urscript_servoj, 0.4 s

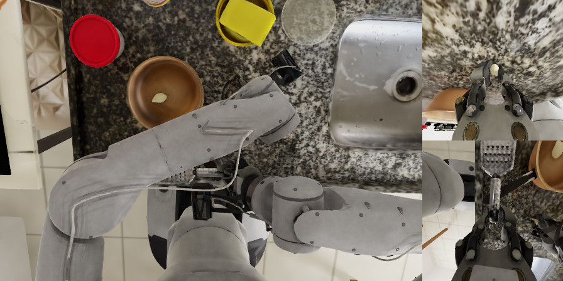R joints 3 -45 -4 -130 -5 -9 65, 231 -21 127, -10 41 -91, 99 10 -7, 20. L joints 0 -96 15 -62 -6 17 -70, 401 -75 14, 0 0 -100, -76 -65 0, 12. Camera 472 24 767, -25 -1 -97, 4 -100 0
servoj([0.0491, -0.7861, -0.0612, -2.2732, -0.0848, -0.1543, 1.1366]) # right
rq_move(213) # right
servoj([-0.0087, -1.6838, 0.2690, -1.0752, -0.1028, 0.3044, -1.2280]) # left
rq_move(230) # left

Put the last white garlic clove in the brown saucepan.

rq_move(255) # right
servoj([-0.1999, -1.4246, 0.2757, -1.4414, -0.1292, 0.2214, -1.2593]) # left
rq_move(255) # left
